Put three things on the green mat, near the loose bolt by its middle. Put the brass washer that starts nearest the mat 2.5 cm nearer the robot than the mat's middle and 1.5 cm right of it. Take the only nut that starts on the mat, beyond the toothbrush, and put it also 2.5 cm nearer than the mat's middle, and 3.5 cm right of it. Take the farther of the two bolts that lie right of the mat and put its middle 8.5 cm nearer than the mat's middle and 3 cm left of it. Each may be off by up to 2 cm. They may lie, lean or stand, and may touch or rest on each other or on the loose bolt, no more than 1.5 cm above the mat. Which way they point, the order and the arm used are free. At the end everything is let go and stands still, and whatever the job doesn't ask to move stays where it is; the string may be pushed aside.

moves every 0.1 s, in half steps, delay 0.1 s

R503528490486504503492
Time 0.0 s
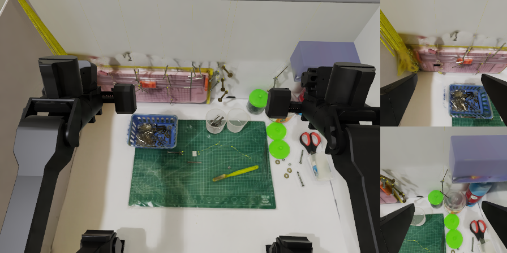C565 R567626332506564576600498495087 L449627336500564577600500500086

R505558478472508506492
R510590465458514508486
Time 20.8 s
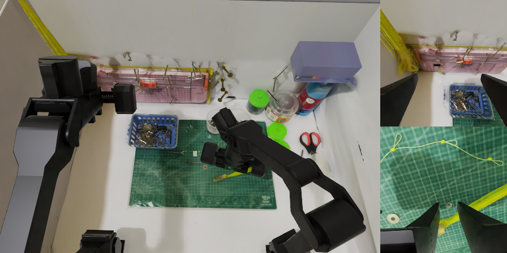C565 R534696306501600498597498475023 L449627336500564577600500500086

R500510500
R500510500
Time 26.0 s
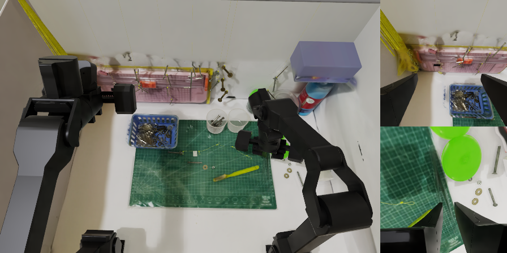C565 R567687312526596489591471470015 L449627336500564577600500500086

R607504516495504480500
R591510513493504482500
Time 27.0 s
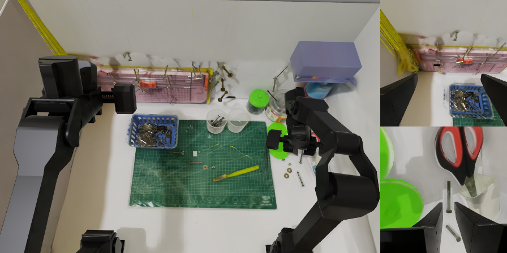C565 R591692315538591483586459469015 L449627336500564577600500500086

hold
R502502498
R502504494
R504504492500502500500
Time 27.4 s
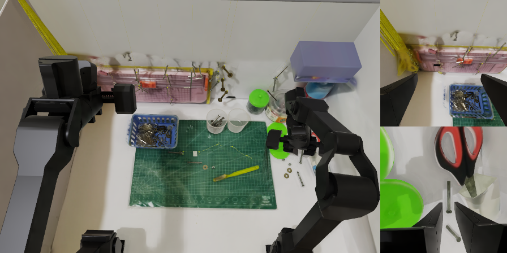C565 R591692315538591484586459469015 L449627336500564577600500500086

R504502494
R504504494
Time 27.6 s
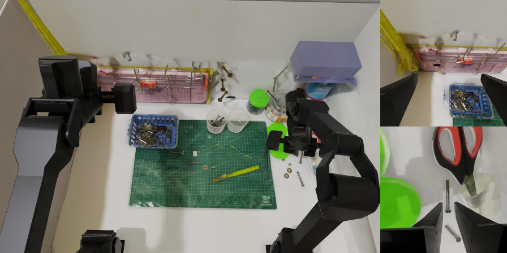C565 R592693314538591483585459468015 L449627336500564577600500500086

R504504494
R504506492
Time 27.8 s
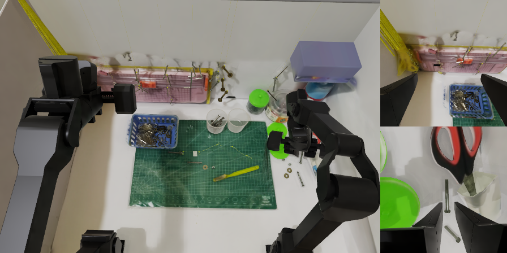C565 R592693314538591483585459468015 L449627336500564577600500500086

R504504496500502500500
R502504498
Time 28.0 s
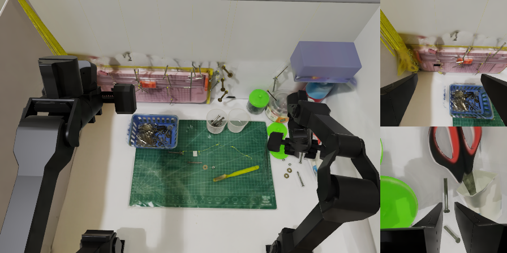C565 R592693313537591483585459468015 L449627336500564577600500500086

R502506498
R502508498
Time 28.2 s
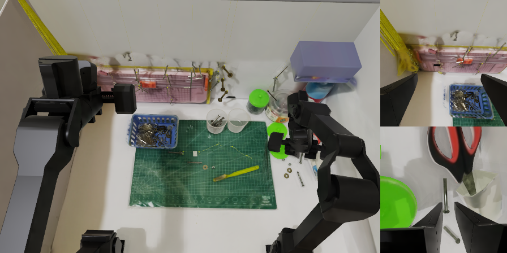C565 R593694313537591483585459467015 L449627336500564577600500500086

R500510498
R500510498
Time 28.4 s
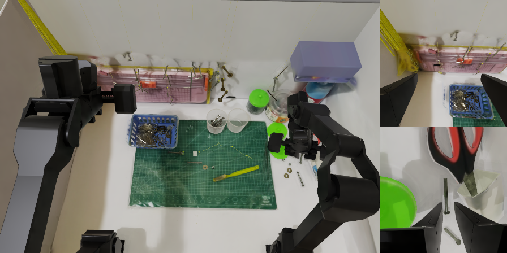C565 R593694313537591483585459467015 L449627336500564577600500500086

R500510498
R500508498
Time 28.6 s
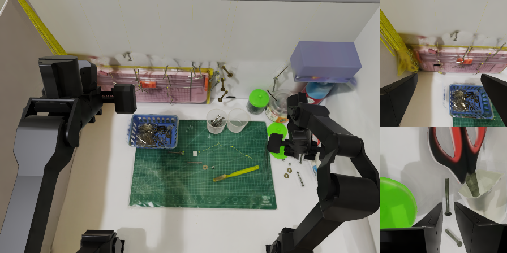C565 R593696313537591483585459467015 L449627336500564577600500500086

R500510498
R500500500
